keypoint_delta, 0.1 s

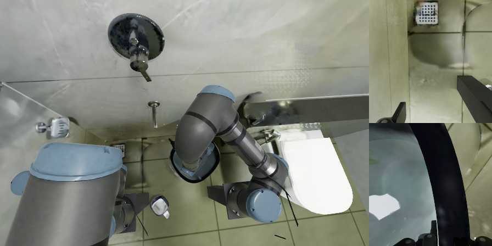R 48 1090 258, -8 99 8, -68 -11 73, 15. L -470 858 -7, 0 100 0, 99 0 10, 87. Camera 1457, 6 94 35, 100 -6 0

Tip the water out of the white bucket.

R511479489479497527502497507 L500500500505500501496500500
